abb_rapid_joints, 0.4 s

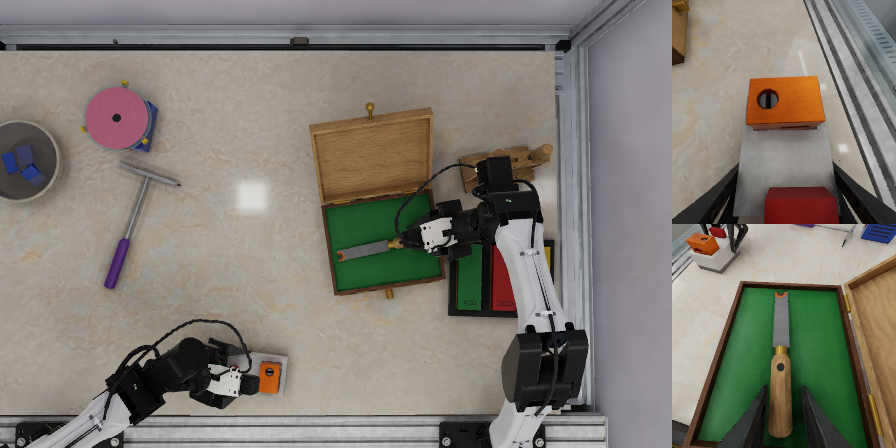R joints 4 127 97 -68 -48 -103, 385 -249 74, -15 73 -67, 98 22 1, 35. L joints -55 93 34 5 28 33, 133 74 25, -9 -70 -71, -99 12 0, 72. Camera 355 -94 1230, 5 -1 -100, 0 -100 1
T_ROB_R: MoveAbsJ [4.3,127.0,97.2,-68.5,-47.7,-102.9], vmax, fine, tool0;
T_ROB_R: g_MoveTo 34.8;
T_ROB_L: MoveAbsJ [-54.8,93.2,34.0,5.4,28.0,33.1], vmax, fine, tool0;
T_ROB_L: g_MoveTo 72.2;

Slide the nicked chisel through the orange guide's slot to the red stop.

T_ROB_R: MoveAbsJ [4.7,127.2,96.8,-68.7,-48.4,-102.4], vmax, fine, tool0;
T_ROB_R: g_MoveTo 34.7;
T_ROB_L: MoveAbsJ [-54.7,94.4,32.7,2.3,26.5,33.1], vmax, fine, tool0;
T_ROB_L: g_MoveTo 31.7;
